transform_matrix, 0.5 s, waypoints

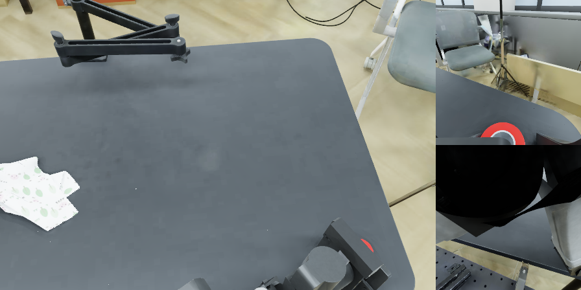R 354 -537 9, 54 -81 -23, -83 -56 0, 71. Camera 55 -266 804, 57 0 -82, -1 -100 0
matrix: 0.127 -0.830 0.543 0.354 -0.187 -0.558 -0.809 -0.537 0.974 0.002 -0.226 0.009; gripper: 0.071

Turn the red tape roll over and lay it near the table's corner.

matrix: 0.248 -0.826 0.507 0.328 -0.364 -0.564 -0.741 -0.493 0.898 -0.001 -0.440 0.077; gripper: 0.072
